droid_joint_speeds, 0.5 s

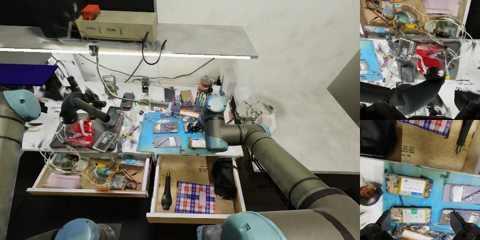R joints 93 -97 125 -138 -89 -4, 469 -138 205, 34 4 -94, -14 99 -1, 88. L joints 109 -115 107 -110 -101 17, 370 516 436, 49 -2 -87, 0 100 -2, 87. Camera -79 -17 920, 65 -2 -76, 1 -100 3

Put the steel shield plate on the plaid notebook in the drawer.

[0.33, 0.64, -0.22, -0.30, -0.06, 0.21, 0.00, 0.00, 0.00, 0.00, 0.00, 0.00, 0.00, 0.00]
